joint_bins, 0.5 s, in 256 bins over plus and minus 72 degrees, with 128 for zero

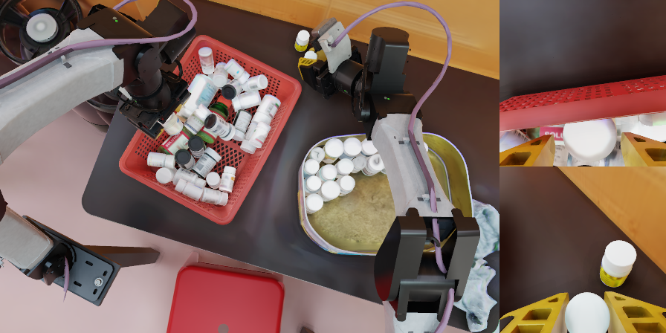R joints 25 154 125 -11 -38 -27, 553 60 43, 29 81 -51, 94 -34 -1, 24. L joints -10 104 76 -64 5 -90, 313 242 79, -4 -8 -100, 99 -17 -3, 45. Camera 164 8 768, 19 8 -98, 44 -90 1

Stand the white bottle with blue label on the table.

128 128 128 128 128 128 49 128 128 128 128 128 128 120
